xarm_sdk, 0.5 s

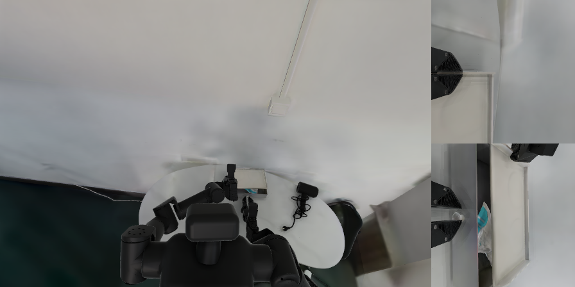R 426 -214 35, 91 2 -42, 2 -100 0, 18. L 536 -89 92, 70 3 -71, 5 -100 1, 4. Camera -122 -13 1253, 62 1 -78, 5 -100 2
right.set_servo_cartesian([426.2, -213.9, 34.9, -179.6, -64.9, 0.9])
right.set_gripper_position(142)
left.set_servo_cartesian([535.7, -89.1, 92.0, 179.3, -44.6, 3.2])
left.set_gripper_position(29)

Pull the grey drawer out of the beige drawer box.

right.set_servo_cartesian([339.8, -216.2, 25.4, -179.8, -64.6, 1.3])
right.set_gripper_position(0)
left.set_servo_cartesian([535.5, -89.1, 91.9, 179.3, -44.6, 3.2])
left.set_gripper_position(0)
